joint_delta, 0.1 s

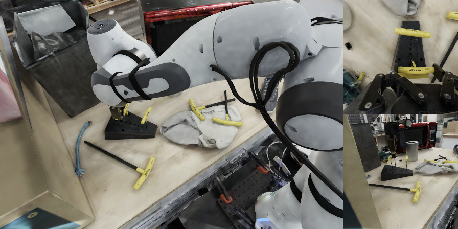R joints 27 17 -2 -106 1 124 -20, 570 270 129, 1 0 -100, -69 73 0, 79. Camera 110 383 760, 46 -31 -83, -57 -82 0

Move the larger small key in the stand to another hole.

R500506500498501503499459
